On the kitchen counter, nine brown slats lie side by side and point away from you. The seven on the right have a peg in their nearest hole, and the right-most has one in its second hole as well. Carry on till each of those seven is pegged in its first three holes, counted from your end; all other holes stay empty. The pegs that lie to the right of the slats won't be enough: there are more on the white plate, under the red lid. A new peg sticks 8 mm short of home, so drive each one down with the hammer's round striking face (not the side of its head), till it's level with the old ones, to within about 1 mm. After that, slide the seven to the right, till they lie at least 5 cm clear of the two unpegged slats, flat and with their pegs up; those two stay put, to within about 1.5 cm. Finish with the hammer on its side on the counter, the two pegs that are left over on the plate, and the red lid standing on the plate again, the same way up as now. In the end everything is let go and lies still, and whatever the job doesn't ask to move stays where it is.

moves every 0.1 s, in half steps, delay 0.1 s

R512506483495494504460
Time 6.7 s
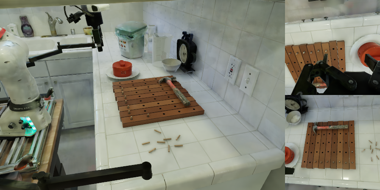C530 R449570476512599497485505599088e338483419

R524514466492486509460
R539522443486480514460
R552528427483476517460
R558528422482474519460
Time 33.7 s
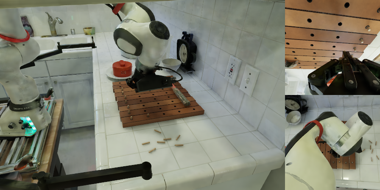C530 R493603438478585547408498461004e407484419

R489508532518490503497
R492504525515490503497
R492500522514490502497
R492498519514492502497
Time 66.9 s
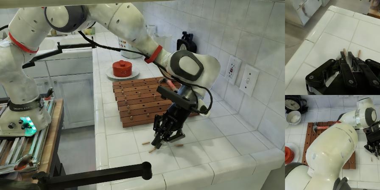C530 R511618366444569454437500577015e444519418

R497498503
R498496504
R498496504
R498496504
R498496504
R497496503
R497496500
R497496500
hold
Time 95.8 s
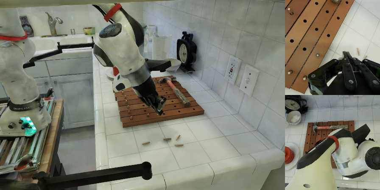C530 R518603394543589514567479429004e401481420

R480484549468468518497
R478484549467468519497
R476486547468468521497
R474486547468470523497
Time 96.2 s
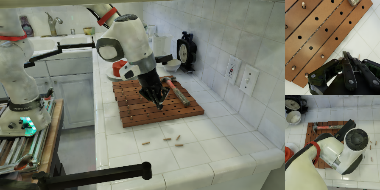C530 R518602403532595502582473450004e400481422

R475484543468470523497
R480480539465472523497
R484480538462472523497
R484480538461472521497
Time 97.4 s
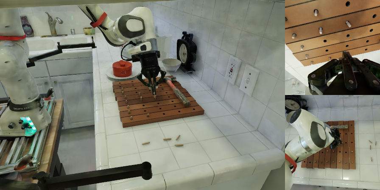C530 R513601427514590459599489510004e403482432

R502510519462480513497
R505510506472488510497
R505512496477494506497
R507508489483496504497
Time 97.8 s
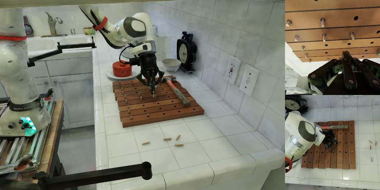C530 R512605433515584447597497523004e406484436

R506506488484498503497
R504504489484498503497
R502500490486500501497
R502500490487500500497
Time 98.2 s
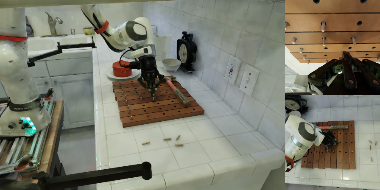C530 R513608433515582445597499525004e409486438

R504500489490502500497
R504498489490502500497
R506494488492502499497
R506488488492502499497
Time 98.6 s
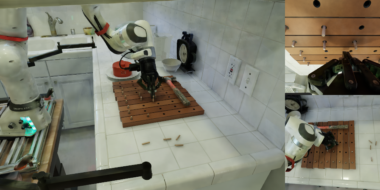C530 R512611433515581443597501526004e411487439

R506486488492502499497
R506484488492502499497
R506484488492502499497
R502486490494502499497
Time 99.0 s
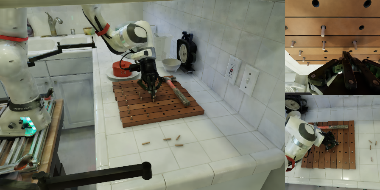C530 R513611433515581443597501526004e411487439

R502490493
R501494494
R499498496
hold
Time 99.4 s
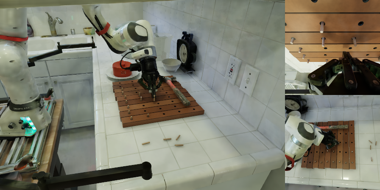C530 R513609432514579441597501525004e411487439

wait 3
R506506501
R511510501
R514510502
R517512502
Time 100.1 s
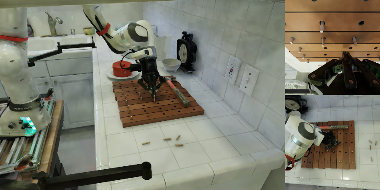C530 R513609431514579441597501525004e411487439

R520514502
R520514502
R521514504
R521512504
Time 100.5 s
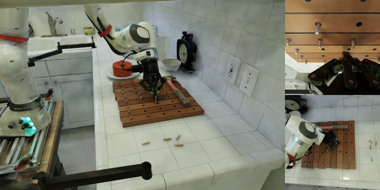C530 R515611431514579440597502524004e413489440

R518510503
R515510503
R512508503
R510506502
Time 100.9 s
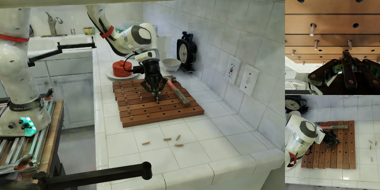C530 R517612431514578440597502524004e415490441

R508504504
R507504502
R507504502
R505504503
R504504502
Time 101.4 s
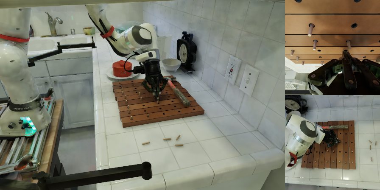C530 R517612431514578439597501524004e415490441

R503504503
R501504502
hold
hold
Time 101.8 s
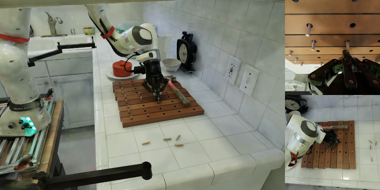C530 R518612431515579440597501525004e415490441

R497502503
R497500503
R497500503
R497500503
R497500503
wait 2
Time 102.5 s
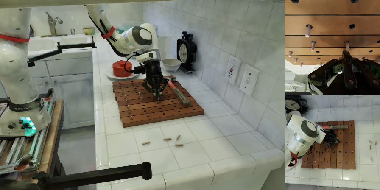C530 R518613432515579441597501525004e416490441

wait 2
R497502500
R496506498
R493510498
R490512498
R492512499
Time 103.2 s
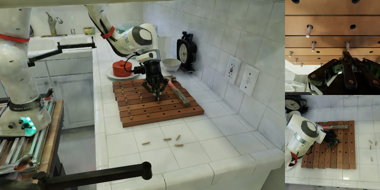C530 R518613432514579441597501525004e416490441

R492510499
R498508501
R505506503
R508504504
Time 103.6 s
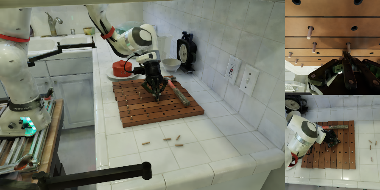C530 R518614432514579441597502525004e416491441

R506504501
R504502499
R504502499
R503502500
R504502502
R504502502
R504502502
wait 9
R499500498499500498514
R500498500499500498511
R500498500499500498509
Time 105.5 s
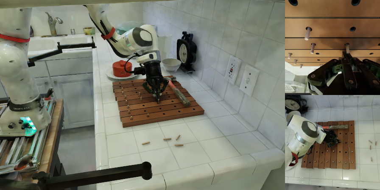C530 R518614432514579441597501525010e416491441

hold
R499484498
R499472498
R499444498
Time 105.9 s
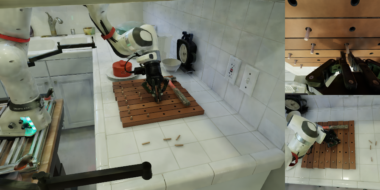C530 R518614432514580441597501524015e416491441

R496418498
R492424496490462529500
R485442494482424561500
R479466493477400580500
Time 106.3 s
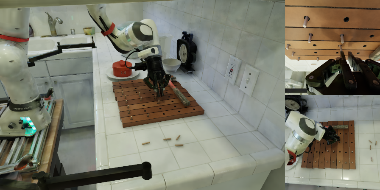C530 R521607433517579441594505533015e414489440

R480482491481420566500
R480488488480414570500
R480488488476402578500
R481486489473390588500
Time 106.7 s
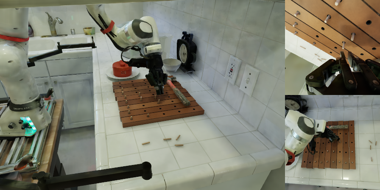C530 R520606433517579441563537568015e413488439

R483484488477416567500
R484482487477410570500
R486482486475400577500
R485480468484422569500
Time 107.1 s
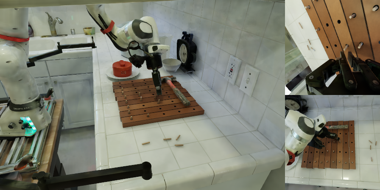C530 R520606434516579442517556581015e413488438

R484480451494454556500
R480476427503482549500
R477474414510498548500
R479476429511502540500
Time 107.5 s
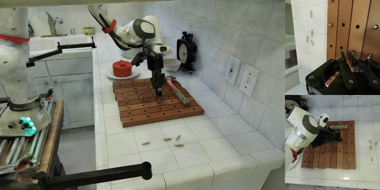C530 R518605427509581443473558577015e414489436

R481482428513504538500
R478490425513504541500
R480496434512504537500
R482498427513506538500
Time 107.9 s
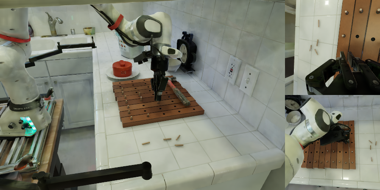C530 R516603415493585447467548581015e416489432

R483498421515508542500
R485496430513506538500
R488496425516506539500
R487496423515508542500
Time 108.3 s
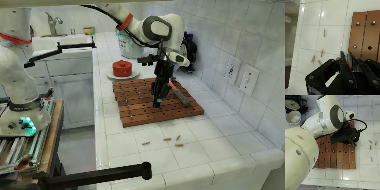C530 R513603404479585452463539585015e420492429

R489496432516508539500
R491502428516508539500
R491508425519508539500
R493510434517508537500
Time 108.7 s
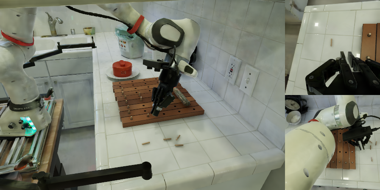C530 R511603391461582459461526588015e428499424

R496522434520508541500
R498528440521508542500
R502526458518508535500
R508532468515506529500
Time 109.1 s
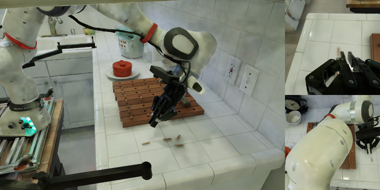C530 R508607380445576466461512591015e437509419

R508532478513506526500
R507522489512504521500
R503518495508504514500
R497514497509502508500
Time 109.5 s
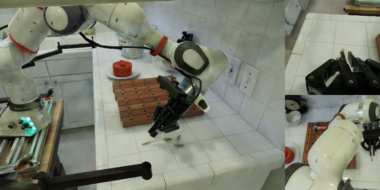C530 R508612375436571470463505593015e444520416

R493508501507502505500
R488502502507502505500
R488500502507502502500
R487502500507502502500
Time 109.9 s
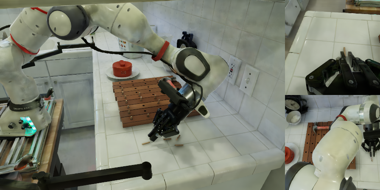C530 R508616374434569471463504593015e446524416

R486506498507502502500
R484508500507500502500
R487506500506500501500
R491502502
